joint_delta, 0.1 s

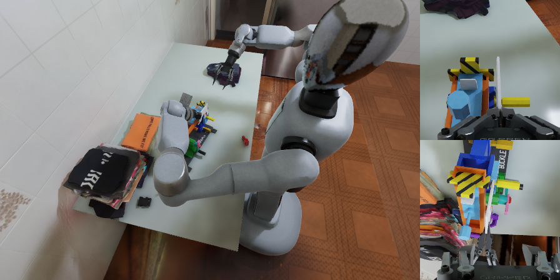R joints -5 3 -32 101 -129 3 70, 409 -261 334, 16 79 -59, -99 9 -15, 58. L joints -25 -57 75 -90 -64 23 40, 454 -115 239, -8 -70 -71, -99 11 0, 4. Camera 134 540 1041, 21 -53 -82, -93 -38 0

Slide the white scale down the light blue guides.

R500500500500500500500501 L486495513497494504494496
